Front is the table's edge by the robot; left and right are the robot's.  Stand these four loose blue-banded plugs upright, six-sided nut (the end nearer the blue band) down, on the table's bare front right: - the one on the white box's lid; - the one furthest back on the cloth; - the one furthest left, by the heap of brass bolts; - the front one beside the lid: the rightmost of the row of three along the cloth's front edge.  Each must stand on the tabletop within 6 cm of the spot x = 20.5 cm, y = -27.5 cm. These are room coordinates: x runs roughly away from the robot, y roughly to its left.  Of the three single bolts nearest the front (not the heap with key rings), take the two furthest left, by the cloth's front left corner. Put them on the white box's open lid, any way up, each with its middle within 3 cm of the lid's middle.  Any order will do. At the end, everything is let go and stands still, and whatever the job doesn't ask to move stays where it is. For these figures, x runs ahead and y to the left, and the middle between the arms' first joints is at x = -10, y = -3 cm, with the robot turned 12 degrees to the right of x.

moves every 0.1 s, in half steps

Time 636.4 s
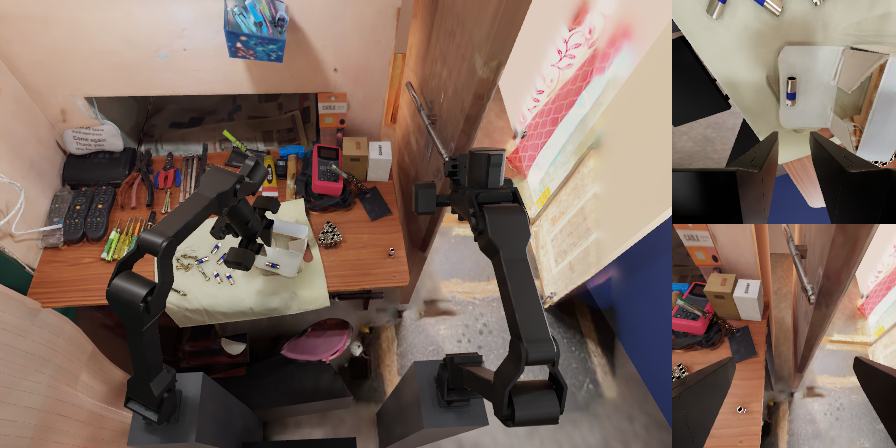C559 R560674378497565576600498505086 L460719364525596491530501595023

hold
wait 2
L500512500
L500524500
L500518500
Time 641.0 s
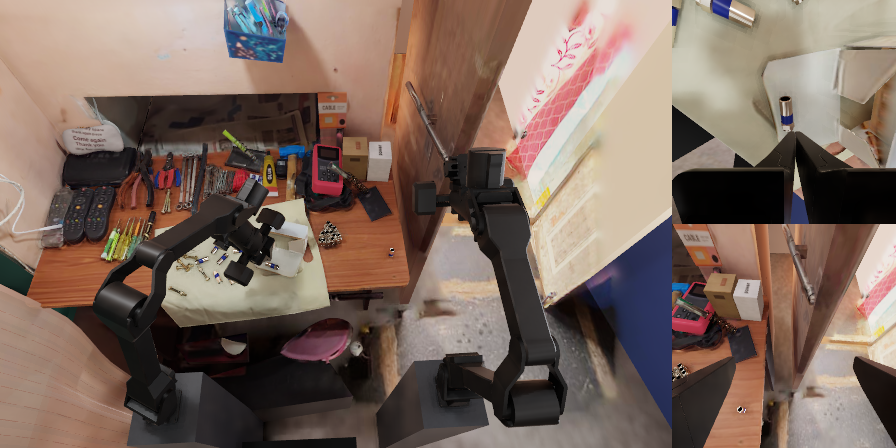C559 R560674378497565576600498505086 L460730364527596506547481586000

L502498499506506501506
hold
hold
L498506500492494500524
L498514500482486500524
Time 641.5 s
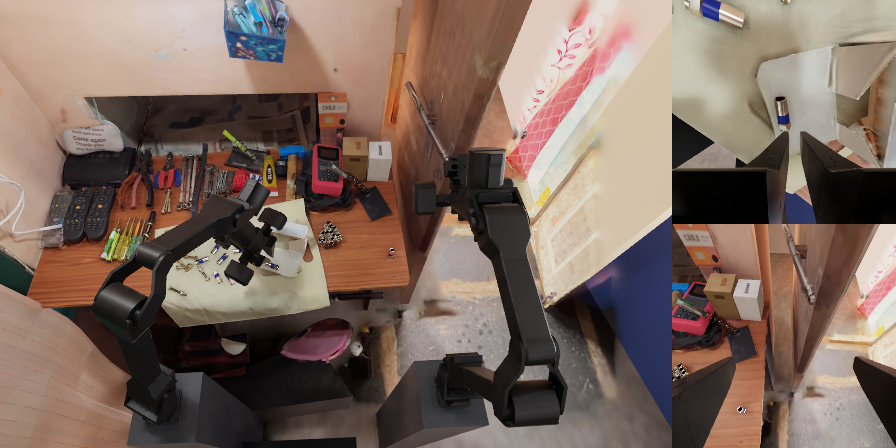C559 R560674378497565576600498505086 L461730364526596505546483587017

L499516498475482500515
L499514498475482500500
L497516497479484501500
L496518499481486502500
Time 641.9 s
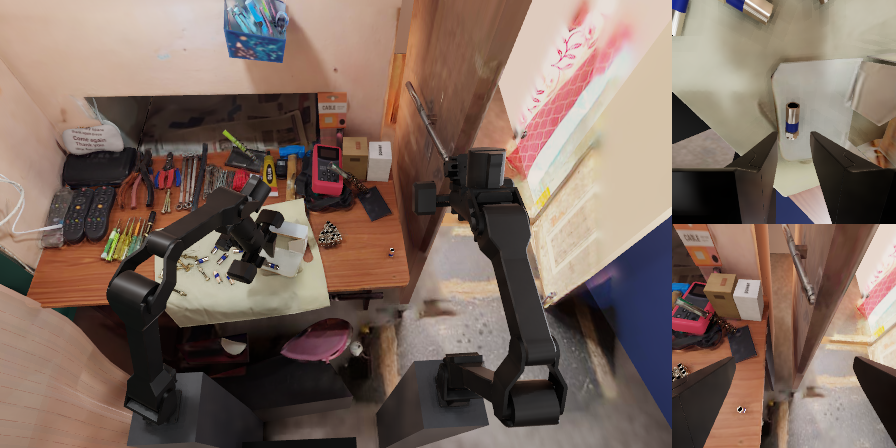C559 R560674378497565576600498505086 L460734364525597494536497593023

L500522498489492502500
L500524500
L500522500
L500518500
